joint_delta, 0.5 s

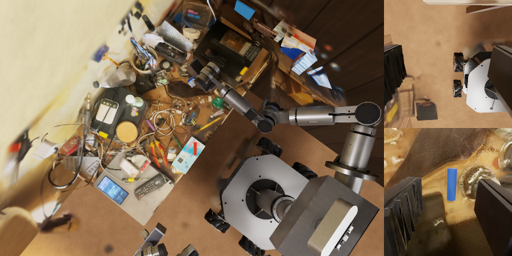R joints -14 106 144 -52 142 -82 98, 619 -226 126, 25 3 -97, 95 -18 24, 44. L joints 38 83 -99 -111 -25 147 -33, 347 430 143, 0 -3 -100, -2 -100 3, 72. Camera 412 73 1424, 6 -8 -99, -80 -60 0

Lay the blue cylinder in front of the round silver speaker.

R498507500491498496499499 L496501503504501500498500
